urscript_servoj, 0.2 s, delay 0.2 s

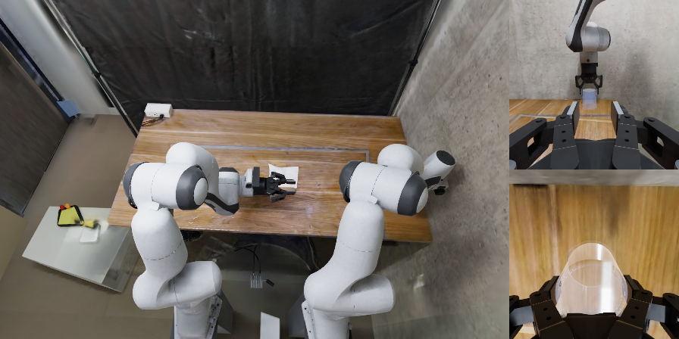R joints 1 34 -42 -117 34 138 -17, 450 -630 78, 0 0 -100, -100 0 0, 66. L joints 14 21 -29 -139 -99 104 115, 418 -106 209, 1 -100 1, -100 -1 0, 37. Camera -157 7 1246, 53 3 -85, 5 -100 -1
servoj([0.0148, 0.5884, -0.7304, -2.0460, 0.5888, 2.4145, -0.3034]) # right
rq_move(57) # right
servoj([0.2369, 0.3721, -0.5051, -2.4291, -1.7360, 1.8168, 2.0154]) # left
rq_move(145) # left

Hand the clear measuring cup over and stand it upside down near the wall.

servoj([0.0360, 0.5602, -0.7566, -2.0539, 0.5647, 2.3961, -0.2892]) # right
rq_move(0) # right
rq_move(146) # left
